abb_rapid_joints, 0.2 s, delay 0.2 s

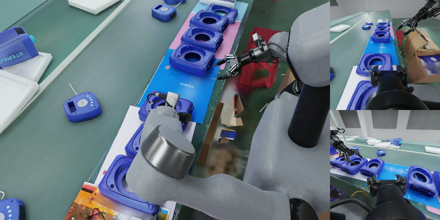R joints -131 53 110 123 51 -33 -51, 302 -450 191, 78 30 -55, 36 -93 1, 88. L joints 115 78 -77 -107 -109 4 13, 392 -194 144, 4 -72 -70, -100 -6 -1, 84. Camera 193 468 985, 23 -60 -77, -93 -37 0
T_ROB_R: MoveAbsJ [-131.5,53.1,110.3,122.6,51.0,-32.6,-50.9], vmax, fine, tool0;
T_ROB_R: g_MoveTo 87.8;
T_ROB_L: MoveAbsJ [115.0,77.8,-76.7,-107.1,-108.7,3.8,12.8], vmax, fine, tool0;
T_ROB_L: g_MoveTo 84.2;

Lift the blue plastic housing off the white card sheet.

T_ROB_L: MoveAbsJ [117.9,78.6,-79.3,-104.9,-107.0,5.6,13.2], vmax, fine, tool0;
T_ROB_L: g_MoveTo 83.7;
